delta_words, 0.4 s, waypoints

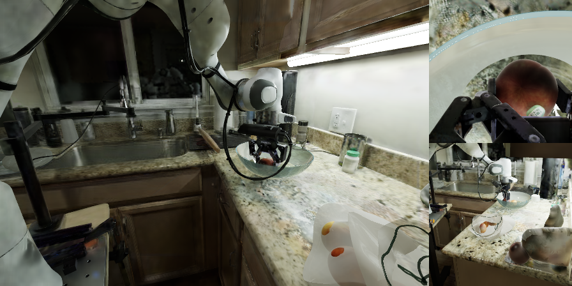R 193 295 593, 4 100 -4, -72 6 69, 68. Camera 350, 0 31 95, 100 1 0

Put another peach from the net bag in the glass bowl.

R right 2 down 2 ccw 2 open 10
